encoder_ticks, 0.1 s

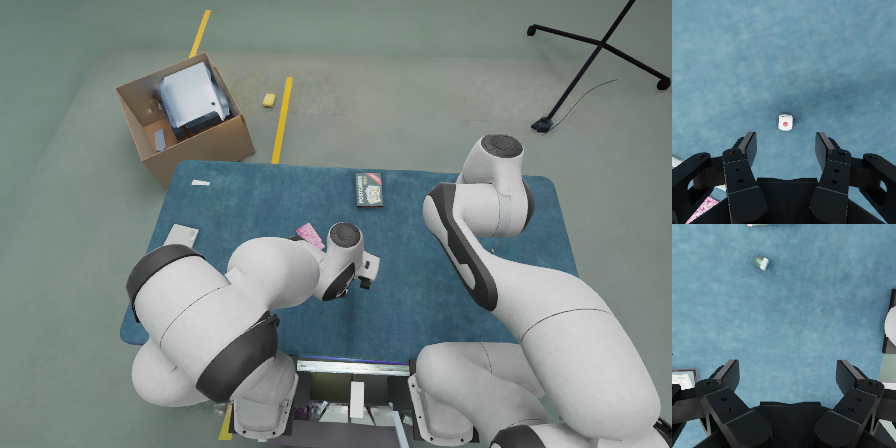R joints 1 -40 1 -153 -1 113 45, 333 -244 311, -1 -2 -100, -100 -3 1, 85. L joints -18 -9 -25 -166 -10 158 27, 264 28 88, 0 0 -100, -97 25 0, 53. Camera -84 26 1122, 47 3 -88, 4 -100 -2
2061,1596,2054,309,2040,3330,2565,85,1847,1950,1763,158,1933,3849,2351,53

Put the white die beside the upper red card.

2061,1596,2054,309,2040,3330,2565,85,1861,1986,1755,165,1967,3873,2320,53
